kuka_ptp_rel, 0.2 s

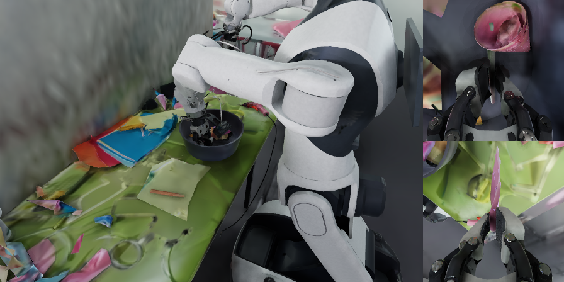R joints 47 -27 -42 -99 15 -18 70, 423 -312 232, 11 21 -97, 73 -67 -7, 8. L joints -11 -99 48 -62 113 -32 52, 363 6 19, -26 5 -96, 18 98 0, 6. Camera -15 737 729, 33 -70 -64, -90 -43 0

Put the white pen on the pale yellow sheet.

R: GRIP(0.0)
L: PTP_REL {A1 -0.05, A2 -0.27, A3 0.17, A4 0.33, A5 0.00, A6 0.12, A7 0.13}
L: GRIP(0.0)
